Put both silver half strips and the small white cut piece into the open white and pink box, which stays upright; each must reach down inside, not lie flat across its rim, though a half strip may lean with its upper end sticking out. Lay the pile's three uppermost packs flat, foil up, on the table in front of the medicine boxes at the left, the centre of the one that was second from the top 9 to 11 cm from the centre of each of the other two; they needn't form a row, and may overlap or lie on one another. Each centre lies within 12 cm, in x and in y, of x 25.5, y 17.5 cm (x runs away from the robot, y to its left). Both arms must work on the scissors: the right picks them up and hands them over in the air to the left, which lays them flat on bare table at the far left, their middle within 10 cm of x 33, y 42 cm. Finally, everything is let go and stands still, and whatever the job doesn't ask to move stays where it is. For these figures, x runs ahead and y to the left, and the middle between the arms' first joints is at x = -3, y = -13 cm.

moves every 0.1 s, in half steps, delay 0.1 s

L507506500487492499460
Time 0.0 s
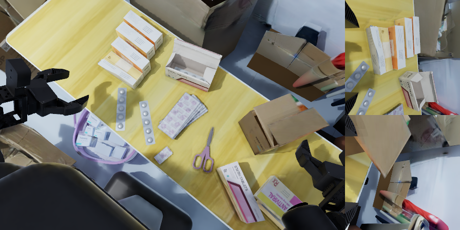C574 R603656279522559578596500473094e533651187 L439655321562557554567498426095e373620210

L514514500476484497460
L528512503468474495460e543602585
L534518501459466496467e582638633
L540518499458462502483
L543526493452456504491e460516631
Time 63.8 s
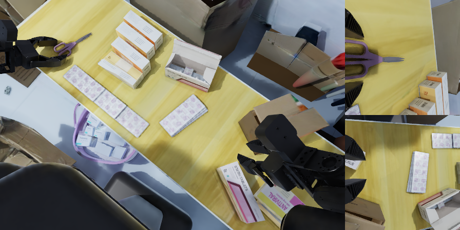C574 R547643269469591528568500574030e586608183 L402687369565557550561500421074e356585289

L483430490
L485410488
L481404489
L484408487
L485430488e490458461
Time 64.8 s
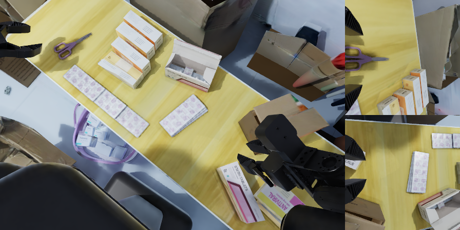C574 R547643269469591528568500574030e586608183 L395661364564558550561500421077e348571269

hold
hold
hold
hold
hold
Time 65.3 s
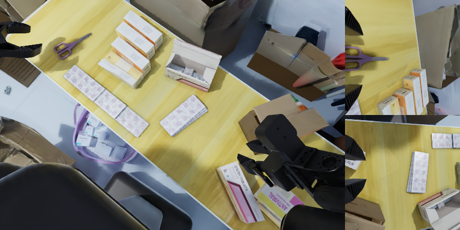C574 R547643269469591528568500574030e586608183 L395661364564558550561500421077e348571269

hold
hold
hold
hold
hold
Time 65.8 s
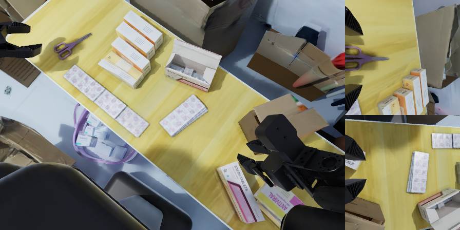C574 R547643269469591528568500574030e586608183 L395661364564558550561500421077e348571269

done
